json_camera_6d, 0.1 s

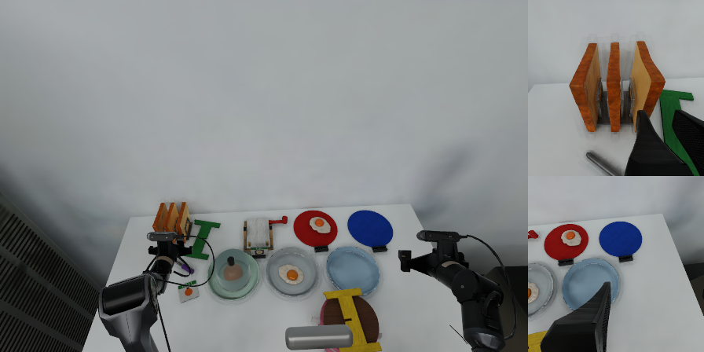R 422 212 755, 7 -2 100, 100 2 -7, 98. L -311 220 1004, 0 -38 92, 100 1 0, 31. Camera 959, -2 -70 -71
{"right": {"position": [0.422, 0.212, 0.755], "rotation": [0.023, -1.000, -0.017, 0.997, 0.025, -0.073], "gripper": 0.098}, "left": {"position": [-0.311, 0.220, 1.004], "rotation": [0.007, -0.925, -0.381, 1.000, 0.008, 0.001], "gripper": 0.031}}

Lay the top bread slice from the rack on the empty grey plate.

{"right": {"position": [0.423, 0.213, 0.755], "rotation": [0.023, -1.000, -0.017, 0.997, 0.024, -0.073], "gripper": 0.099}, "left": {"position": [-0.312, 0.211, 1.023], "rotation": [0.013, -0.909, -0.416, 1.000, 0.011, 0.008], "gripper": 0.029}}
